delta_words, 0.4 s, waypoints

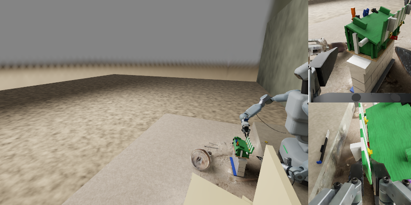R 1070 887 1601, -25 52 -82, -95 4 32, 12. L 984 877 1239, -29 15 95, 96 6 28, 80. Camera 1219, 0 28 96, 100 0 0

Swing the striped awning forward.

R left 17 down 3 away 9 tipnear 5 tipright 16 close 1 L right 0 open 1
